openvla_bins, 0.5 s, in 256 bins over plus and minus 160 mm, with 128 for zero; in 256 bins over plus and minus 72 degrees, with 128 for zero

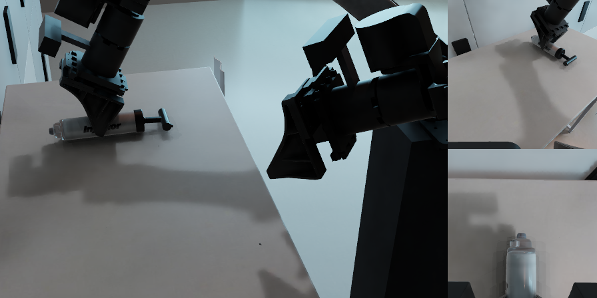R -197 -39 1057, -48 80 37, -21 -51 83, 31. L 80 10 821, -81 18 55, 42 -48 77, 74. Camera 542, 0 -85 -52

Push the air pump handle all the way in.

128 129 129 128 128 128 163 128 128 128 128 128 128 255
